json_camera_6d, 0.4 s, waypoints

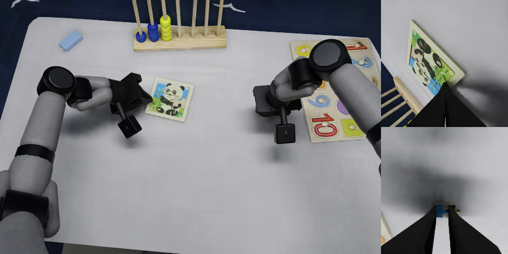R 199 -38 810, 0 33 94, -100 8 -3, 17. L -109 -74 833, 62 7 78, -73 40 55, 0. Camera 777, -1 -33 -94
{"right": {"position": [0.199, -0.038, 0.810], "rotation": [0.081, 0.941, -0.328, -0.997, 0.077, -0.026], "gripper": 0.017}, "left": {"position": [-0.109, -0.074, 0.833], "rotation": [0.277, 0.913, -0.298, -0.734, 0.402, 0.548], "gripper": 0.000}}

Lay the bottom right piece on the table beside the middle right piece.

{"right": {"position": [0.134, -0.050, 0.801], "rotation": [-0.018, 0.950, -0.312, -1.000, -0.013, 0.018], "gripper": 0.017}, "left": {"position": [-0.112, -0.060, 0.843], "rotation": [0.276, 0.908, -0.316, -0.747, 0.409, 0.523], "gripper": 0.000}}
